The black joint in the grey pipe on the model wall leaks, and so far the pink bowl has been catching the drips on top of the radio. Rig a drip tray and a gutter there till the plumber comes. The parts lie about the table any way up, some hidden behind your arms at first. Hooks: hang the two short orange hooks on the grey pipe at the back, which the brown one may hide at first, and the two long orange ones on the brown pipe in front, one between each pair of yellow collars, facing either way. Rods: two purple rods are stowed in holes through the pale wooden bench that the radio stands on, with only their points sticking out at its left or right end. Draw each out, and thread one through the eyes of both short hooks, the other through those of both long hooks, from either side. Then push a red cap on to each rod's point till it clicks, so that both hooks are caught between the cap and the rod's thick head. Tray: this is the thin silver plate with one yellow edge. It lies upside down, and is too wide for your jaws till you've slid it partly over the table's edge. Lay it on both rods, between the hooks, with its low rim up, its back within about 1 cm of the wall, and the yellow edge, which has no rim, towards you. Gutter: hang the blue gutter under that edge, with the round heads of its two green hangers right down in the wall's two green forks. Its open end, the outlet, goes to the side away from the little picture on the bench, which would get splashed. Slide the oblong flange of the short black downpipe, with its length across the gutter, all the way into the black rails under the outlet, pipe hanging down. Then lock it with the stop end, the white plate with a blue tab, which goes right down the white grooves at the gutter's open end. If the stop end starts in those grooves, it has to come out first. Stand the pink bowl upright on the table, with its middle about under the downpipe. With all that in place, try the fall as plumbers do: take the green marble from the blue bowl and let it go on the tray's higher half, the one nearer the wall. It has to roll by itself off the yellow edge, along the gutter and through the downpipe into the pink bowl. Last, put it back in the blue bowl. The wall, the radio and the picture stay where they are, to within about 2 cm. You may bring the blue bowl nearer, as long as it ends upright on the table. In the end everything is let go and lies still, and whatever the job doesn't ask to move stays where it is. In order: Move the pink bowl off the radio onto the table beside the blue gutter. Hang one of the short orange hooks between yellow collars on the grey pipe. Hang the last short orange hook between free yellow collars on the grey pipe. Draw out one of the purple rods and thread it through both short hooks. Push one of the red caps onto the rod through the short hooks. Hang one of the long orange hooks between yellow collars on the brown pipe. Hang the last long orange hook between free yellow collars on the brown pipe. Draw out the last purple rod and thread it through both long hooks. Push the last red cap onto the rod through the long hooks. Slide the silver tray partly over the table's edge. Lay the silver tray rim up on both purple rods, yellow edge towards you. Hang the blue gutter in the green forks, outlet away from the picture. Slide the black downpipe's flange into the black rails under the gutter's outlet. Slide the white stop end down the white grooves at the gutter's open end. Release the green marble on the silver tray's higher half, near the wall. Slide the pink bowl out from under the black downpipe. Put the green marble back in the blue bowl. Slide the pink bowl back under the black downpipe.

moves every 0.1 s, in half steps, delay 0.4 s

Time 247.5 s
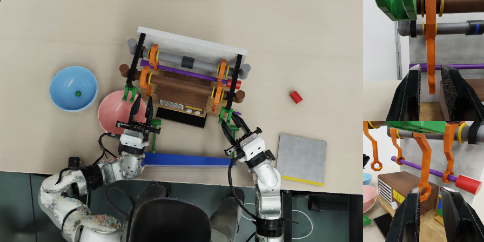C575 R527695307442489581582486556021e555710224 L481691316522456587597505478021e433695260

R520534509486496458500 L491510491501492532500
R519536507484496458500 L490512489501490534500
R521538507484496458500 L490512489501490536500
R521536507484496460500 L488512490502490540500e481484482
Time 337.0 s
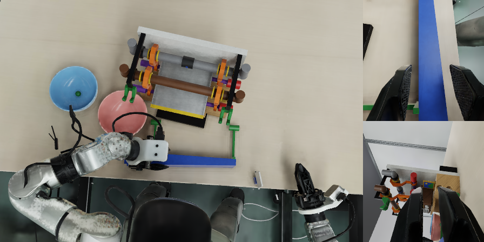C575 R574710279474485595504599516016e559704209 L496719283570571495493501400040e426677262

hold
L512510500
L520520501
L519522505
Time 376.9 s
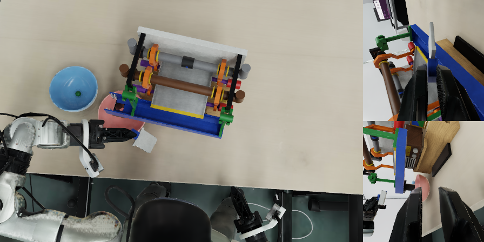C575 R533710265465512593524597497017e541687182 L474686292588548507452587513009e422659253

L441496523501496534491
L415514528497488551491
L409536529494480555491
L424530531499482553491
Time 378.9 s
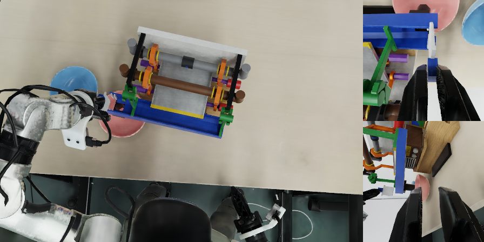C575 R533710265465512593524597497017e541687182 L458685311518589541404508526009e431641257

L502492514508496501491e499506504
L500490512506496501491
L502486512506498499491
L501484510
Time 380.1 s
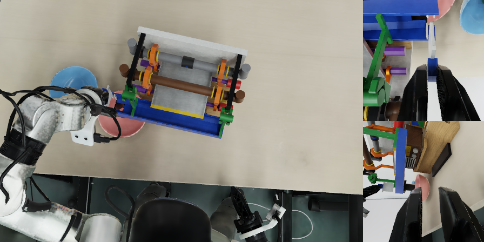C575 R533710265465512593524597497017e541687182 L459684314513587548403501524009e432641257

L498508502
L498514502500496500491
L500512502
L500512502
L498516500
L498516498
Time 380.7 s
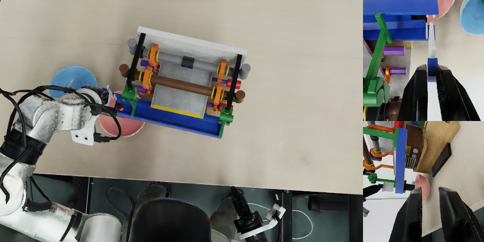C575 R533710265465512593524597497017e541687182 L459685314513587548403502524009e432641258

L498516498
L498512498
L498508498
L498504498
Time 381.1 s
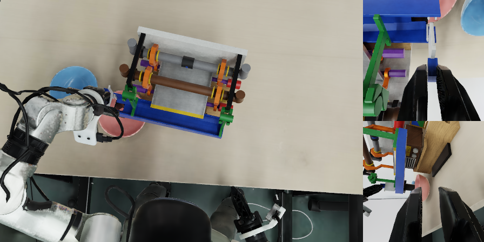C575 R533710265465512593524597497017e541687182 L460687314513587548403502523009e431642258

L498504498
L498504498
L498504498
hold
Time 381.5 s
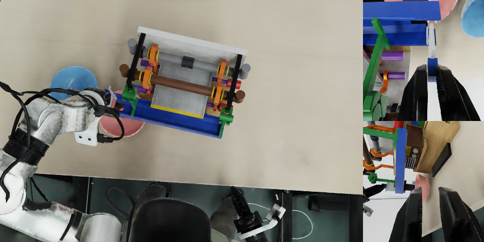C575 R533710265465512593524597497017e541687182 L459688314512587548403501523009e431642258

hold
hold
hold
L500510502
L500522502
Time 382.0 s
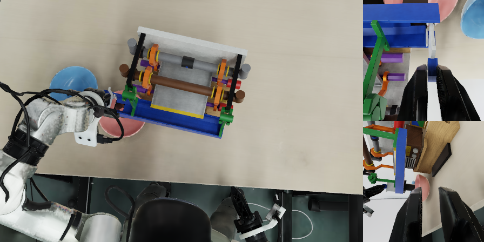C575 R533710265465512593524597497017e541687182 L459689314512587548403501523009e431643258

L500518502
L500516502
L500514502
L500518500
L500512500
L500512502
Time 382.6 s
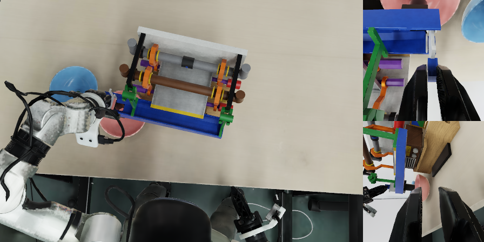C575 R533710265465512593524597497017e541687182 L459692314512587548403502522009e430644258

L500512502
L500514502
L500512502
L500506502
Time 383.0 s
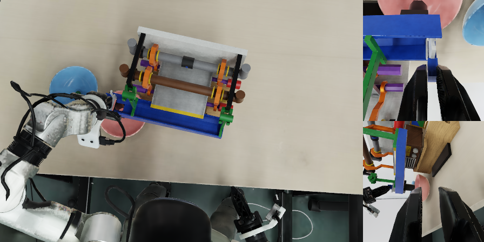C575 R533710265465512593524597497017e541687182 L459695314513587548403502522009e430644258

hold
L500500500502500502514
L500500500502500502510
L500500500502500502507
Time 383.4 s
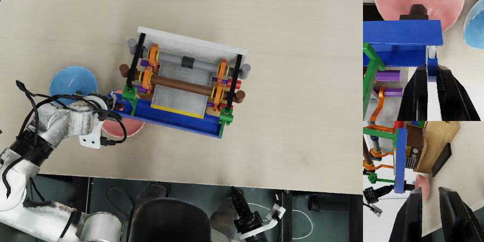C575 R533710265465512593524597497017e541687182 L459697315512587548403502522009e430645258

hold
hold
hold
hold
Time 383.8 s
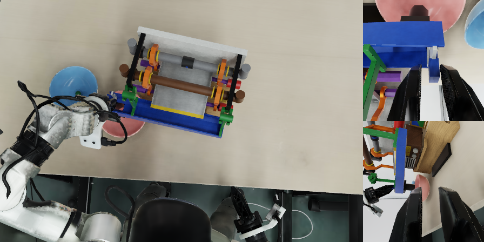C575 R533710265465512593524597497017e541687182 L459697315512587548403501523019e430645258

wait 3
L497484492
L495470482
L492462475498496500500
L492460473493494497500
L486476490492484489500
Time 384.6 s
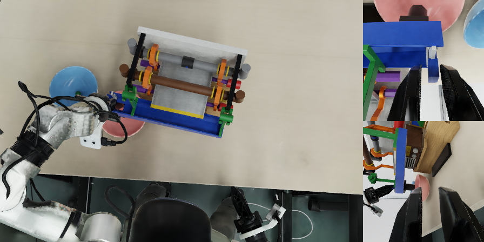C575 R533710265465512593524597497017e541687182 L459696315512586550403500522019e429645257

L481494507492476485500
L479506519493470481505
L479506523493468481505
L479504525495468480500
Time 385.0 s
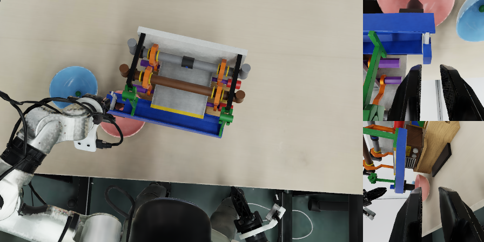C575 R533710265465512593524597497017e541687182 L457689312510586550402501518019e428645255

L479504525495468480500
L478504527495464479500
L478504529495462477500e502510516
L478504529494460475500e503512518
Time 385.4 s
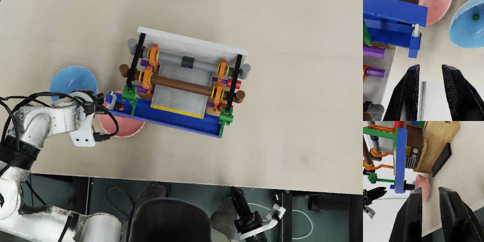C575 R533710265465512593524597497017e541687182 L453690316510587549401512499024e428646256

L480496531496462474500
L483490535500462474500
L482498533498460474500
L480502529496458474500
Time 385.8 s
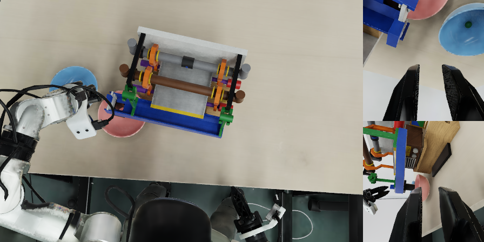C575 R533710265465512593524597497017e541687182 L447693320508588547406522475024e429646258

L480504527494458475500
L479506525494460473500
L479506525496460472500
L481506523496458474500
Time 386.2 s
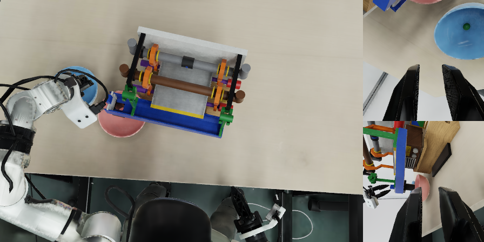C575 R533710265465512593524597497017e541687182 L443692325508587548418533454024e430647260

L483506523496458474500
L483508521496458474500
L483508521496458474500
L484508518496458474500
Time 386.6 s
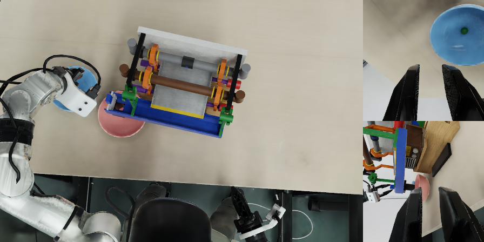C575 R533710265465512593524597497017e541687182 L439694329509588547437541434024e431648263

L486508518498458474500e499518510
L486510516498458474500e497518507
L490506516500458472500
L490504516500458474500
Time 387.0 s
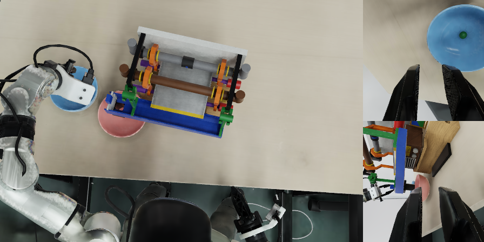C575 R533710265465512593524597497017e541687182 L435697332508588546461545420024e432650266

L492510511498458474500
L491514509496458474500
L491516507496458474500
L491516505498458474500
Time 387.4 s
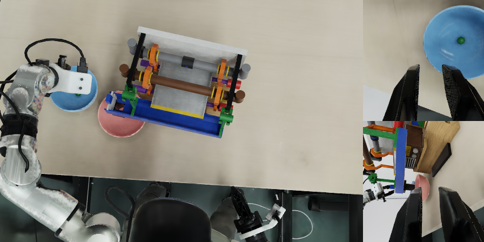C575 R533710265465512593524597497017e541687182 L432700334509588546489547412024e432653267

L491516505498458474500
L494518503498458474500
L492520501496458474500
L496520501498458474500
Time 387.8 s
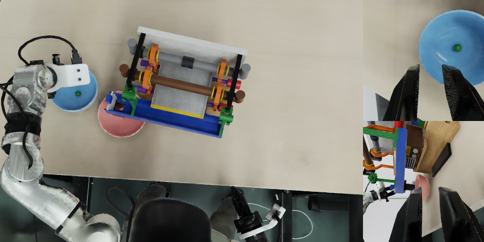C575 R533710265465512593524597497017e541687182 L430704335509589545517543411024e432654268

L493522497497456476500
L495522497499458476500
L495526495496458474500
L497526494496458474500
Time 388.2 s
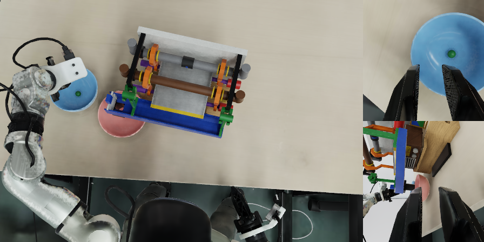C575 R533710265465512593524597497017e541687182 L429708334510589545544536418024e432656269

L495524493497456476500
L497524492499456476500
L497526490497458476500
L497526490497458476500
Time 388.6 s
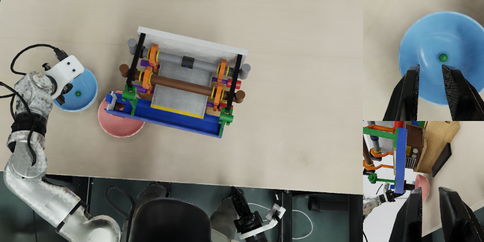C575 R533710265465512593524597497017e541687182 L428713333511589544567526431024e432658269

L495522491499462478500
L499514494499472482500
L497510496500476486500
L495510497500478488500
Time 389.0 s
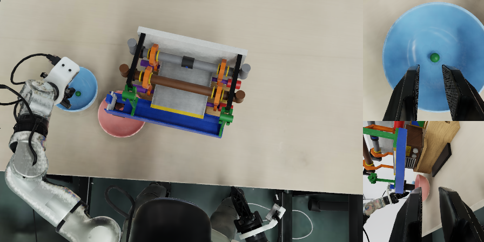C575 R533710265465512593524597497017e541687182 L427718331511589544585515449024e432660269

L497512496500478488500
L498508498501482490500
L495508497499482490500
L493508495499480490500
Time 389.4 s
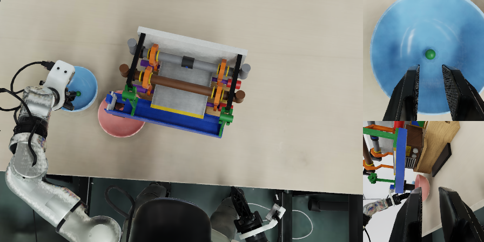C575 R533710265465512593524597497017e541687182 L428722329512589545593506463024e431661269

L493506497501484494500e493512495
L496500501501492496500e493510495
L496496503
L495492507
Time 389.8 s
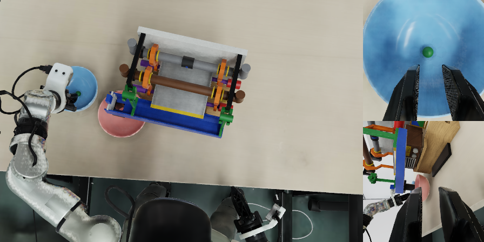C575 R533710265465512593524597497017e541687182 L427724328512589544596501472024e431662269

L496496503
L494498501
L496498501
L496498501
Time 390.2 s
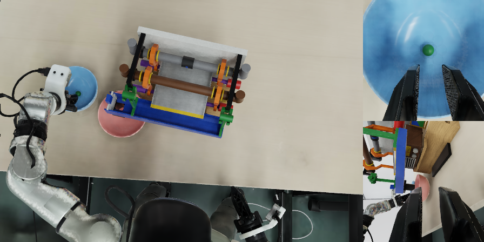C575 R533710265465512593524597497017e541687182 L428724328513588545597499475024e430664269

hold
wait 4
L503514508
L506526513
L506524515
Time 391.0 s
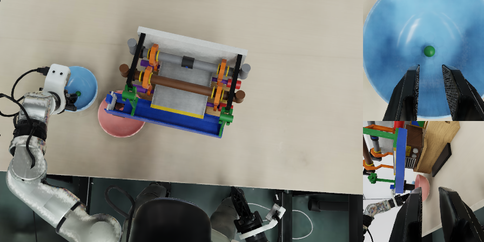C575 R533710265465512593524597497017e541687182 L427724328512588546597499476024e431664269

L505518518
L504516516
L504516514
L501514510
L503514510
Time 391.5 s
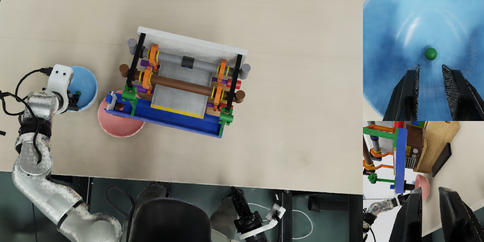C575 R533710265465512593524597497017e541687182 L427728330511589545597500476024e432667271

L503514510
L503514510
L501510508
L501504504
